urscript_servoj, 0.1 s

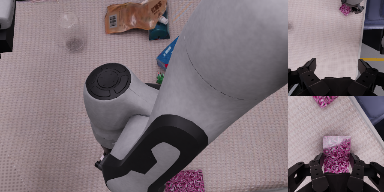R joints 29 15 16 -150 -13 164 142, 284 65 34, -1 0 -100, -77 64 1, 53. L joints 0 -41 0 -153 0 113 46, 334 255 322, 2 0 -100, -100 1 -2, 85. Camera 5 44 815, 48 -6 -87, -11 -99 0
servoj([0.5078, 0.2538, 0.2810, -2.6247, -0.2325, 2.8565, 2.4766]) # right
rq_move(97) # right
servoj([0.0086, -0.7222, 0.0012, -2.6714, 0.0071, 1.9724, 0.8012]) # left
rq_move(0) # left

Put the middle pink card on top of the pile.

servoj([0.3768, 0.1141, 0.3900, -2.7929, -0.1346, 2.8834, 2.1500]) # right
rq_move(194) # right
